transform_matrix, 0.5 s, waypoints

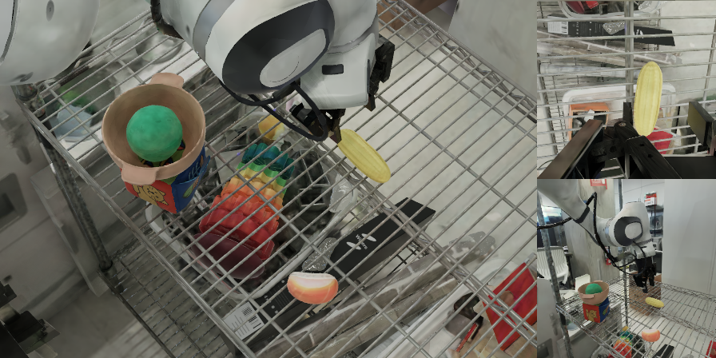R 796 50 89, 20 -5 -98, 98 3 20, 55. Camera 374 -280 842, 33 38 -86, 75 -66 0
matrix: -0.017 0.980 0.199 0.796 0.999 0.026 -0.046 0.050 -0.050 0.198 -0.979 0.089; gripper: 0.055

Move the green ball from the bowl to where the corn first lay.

matrix: -0.702 0.710 0.061 0.648 0.710 0.704 -0.015 0.140 -0.053 0.033 -0.998 0.169; gripper: 0.054
